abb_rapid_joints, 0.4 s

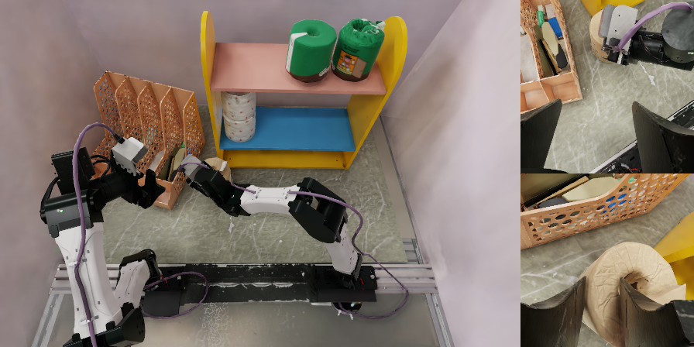R joints 64 118 77 14 24 -10, 316 156 108, 73 54 -41, 67 -66 33, 33. L joints 16 46 70 -68 43 32, 191 257 298, 70 -49 -52, -56 -83 2, 75. Camera -175 -5 946, 52 -3 -86, -1 -100 3
T_ROB_R: MoveAbsJ [63.7,117.9,76.5,14.2,23.9,-9.6], vmax, fine, tool0;
T_ROB_R: g_MoveTo 33.1;
T_ROB_L: MoveAbsJ [16.3,46.0,69.7,-68.1,42.5,32.3], vmax, fine, tool0;
T_ROB_L: g_MoveTo 75.4;

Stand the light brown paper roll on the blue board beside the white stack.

T_ROB_R: MoveAbsJ [65.0,99.6,64.6,12.0,26.3,-12.0], vmax, fine, tool0;
T_ROB_R: g_MoveTo 0.0;
T_ROB_L: g_MoveTo 76.3;
